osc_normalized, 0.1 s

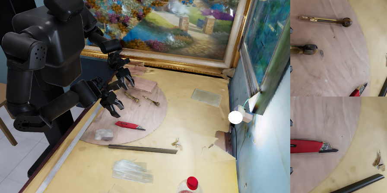R 305 -65 110, 59 4 -80, 6 -100 0, 58. L 267 195 90, 59 -38 -71, -53 -85 0, 46. Camera 638 -755 834, -21 75 -63, 96 28 1

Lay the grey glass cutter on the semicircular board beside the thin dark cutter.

[0.000, 0.000, 0.000, 0.000, 0.000, 0.000, -0.09, -0.024, 0.017, 0.010, 0.000, 0.003, 0.009, 0.13]
